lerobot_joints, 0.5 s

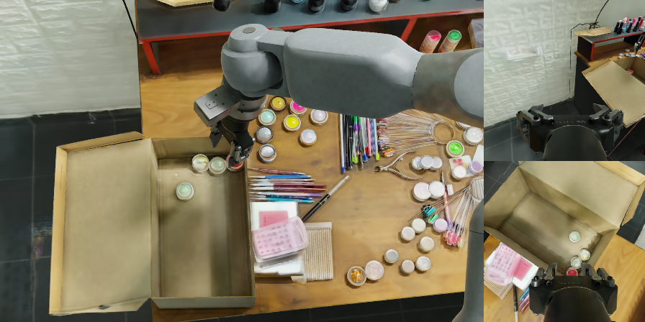R joints -137 -78 85 82 52 -20 -57, 464 31 151, -11 22 -97, 90 44 -1, 48. L joints 135 -41 -113 -91 -39 22 75, 296 595 266, 72 -37 -59, -46 -89 -1, 102. Camera 94 63 1201, 32 -6 -95, -18 -98 0
{"right_j1.pos": -137.2, "right_j2.pos": -78.1, "right_j3.pos": 85.3, "right_j4.pos": 81.7, "right_j5.pos": 51.8, "right_j6.pos": -20.0, "right_j7.pos": -56.6, "right_grip.pos": 48, "left_j1.pos": 135.1, "left_j2.pos": -41.0, "left_j3.pos": -112.6, "left_j4.pos": -91.3, "left_j5.pos": -38.7, "left_j6.pos": 22.5, "left_j7.pos": 75.4, "left_grip.pos": 100}

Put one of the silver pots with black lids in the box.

{"right_j1.pos": -137.0, "right_j2.pos": -71.1, "right_j3.pos": 84.3, "right_j4.pos": 81.2, "right_j5.pos": 43.6, "right_j6.pos": -9.4, "right_j7.pos": -62.6, "right_grip.pos": 47, "left_j1.pos": 135.1, "left_j2.pos": -41.0, "left_j3.pos": -112.6, "left_j4.pos": -91.3, "left_j5.pos": -38.7, "left_j6.pos": 22.5, "left_j7.pos": 75.4, "left_grip.pos": 100}
